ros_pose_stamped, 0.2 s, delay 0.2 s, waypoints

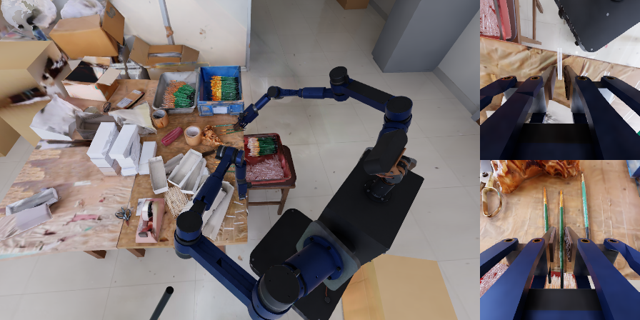R 751 -235 19, 41 50 -76, 77 -64 0, 13. L 401 108 16, 0 0 -100, -81 59 0, 13. Camera 23 523 1077, 41 -44 -80, -74 -67 -1
right_pose: {position: {x: 0.7506, y: -0.2346, z: 0.0188}, orientation: {x: -0.848, y: -0.400, z: -0.314, w: 0.149}}
right_gripper: {position: 0.0131}
left_pose: {position: {x: 0.4010, y: 0.1081, z: 0.0162}, orientation: {x: 0.453, y: -0.892, z: 0.000, w: 0.000}}
left_gripper: {position: 0.0128}

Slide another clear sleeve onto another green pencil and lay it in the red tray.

right_pose: {position: {x: 0.7511, y: -0.2347, z: 0.0195}, orientation: {x: -0.848, y: -0.399, z: -0.316, w: 0.148}}
right_gripper: {position: 0.0014}
left_pose: {position: {x: 0.4011, y: 0.1082, z: 0.0170}, orientation: {x: 0.450, y: -0.893, z: 0.001, w: -0.001}}
left_gripper: {position: 0.0031}
